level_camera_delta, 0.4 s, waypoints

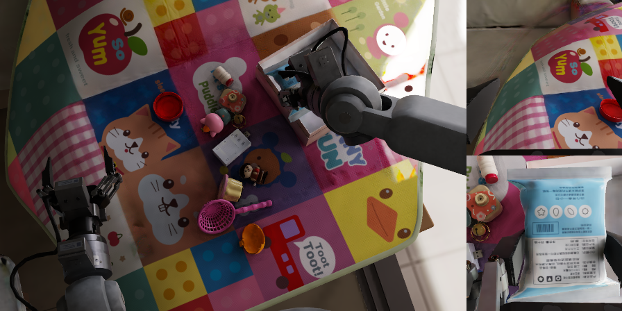R 129 1167 501, -19 86 48, 91 -4 42, 66. L -277 1056 326, -20 24 95, 98 -1 21, 98. Camera 1280, 0 96 29, 100 0 0

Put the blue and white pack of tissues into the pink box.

R560519525495502494481
